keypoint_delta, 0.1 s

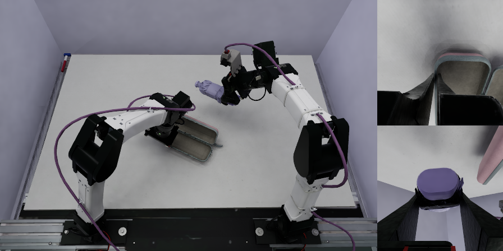R 148 772 598, -66 66 36, -52 -5 -85, 53. L -60 905 468, -20 97 16, 45 -5 89, 4. Camera 942, 2 86 52, 100 -2 0

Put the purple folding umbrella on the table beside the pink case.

R498549523469493462513496530 L500500500498500496502500504
